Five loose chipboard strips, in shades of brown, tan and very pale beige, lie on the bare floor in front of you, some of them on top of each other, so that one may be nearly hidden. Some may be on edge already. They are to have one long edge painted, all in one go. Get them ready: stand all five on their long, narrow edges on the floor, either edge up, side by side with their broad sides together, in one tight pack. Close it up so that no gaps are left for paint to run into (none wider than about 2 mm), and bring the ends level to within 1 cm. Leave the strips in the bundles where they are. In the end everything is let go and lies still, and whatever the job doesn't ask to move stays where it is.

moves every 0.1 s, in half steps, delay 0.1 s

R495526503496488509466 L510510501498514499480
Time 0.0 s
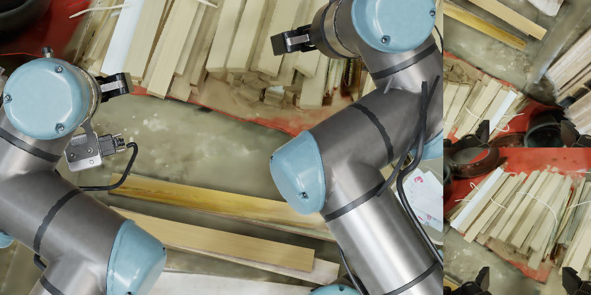C566 R531706385488587547597500525088 L447707361489587547404503473088

R492552508491476518466 L521522499496530499480
R484590512482458528466 L537538500492552500480
R479620517473442538490 L550550499488570499490
R476640521468432543481 L561560497487582501494
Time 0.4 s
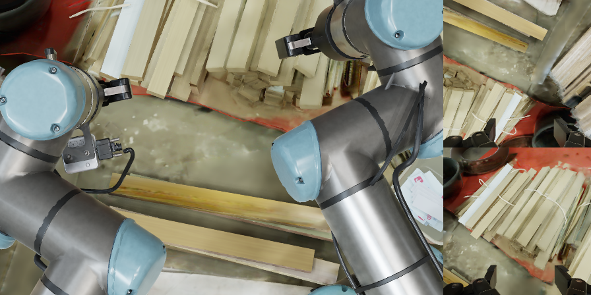C566 R530714386476588540593509536058 L450710361496588546401502486067

R475652522463426546500 L565566497485590502500
R477656523459424547500 L569568498485594502500
R477656523455422544500 L569568498486596505500
R480658522450422541500 L569570498486596507500
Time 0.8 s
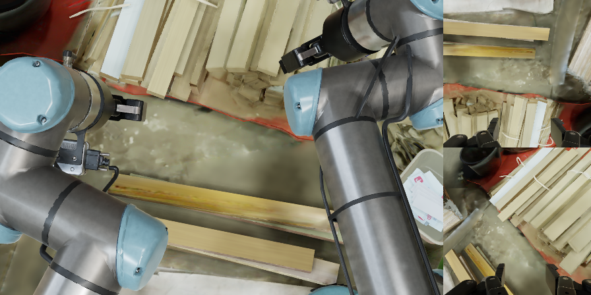C566 R527730388454587517577529557054 L457717360509591540402502519068

R480654522449422538500 L569570498486598507500
R480652520446424533500 L569570496487598509500
R480650520445424529500 L569570496487598509500
R483632516451432522500 L567570495489598510500
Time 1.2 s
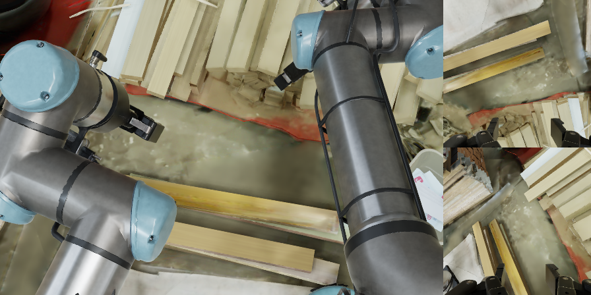C566 R524751391442578477546555569054 L466726360521594527420501560068

R486614515458442518500 L567572495491598512500
R489578510470460513500 L567572495491598512500
R492550506481474508500 L567572495492598514500
R495528503491486504500 L567572495494598515500
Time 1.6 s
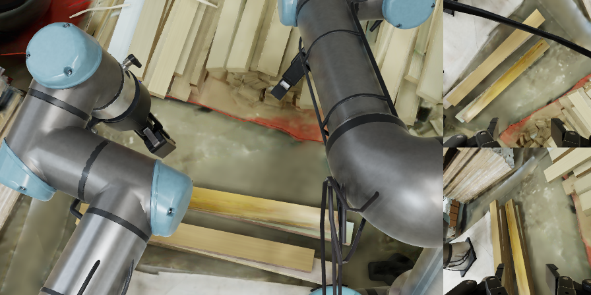C566 R522764392445568452526569567054 L474735360525596513451501587068

R498514501495492503500 L567568495496598515500
R499506502 L567568497498596514500
L565566497498594514500
L557558496501582513500
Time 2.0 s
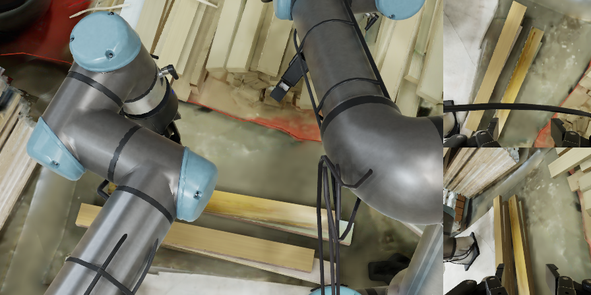C566 R522765392445566449523571567054 L482743359522598502489500599068

L548550498501570511500
L533534499500550508500
L521522499501532504500
L513512499499518502500
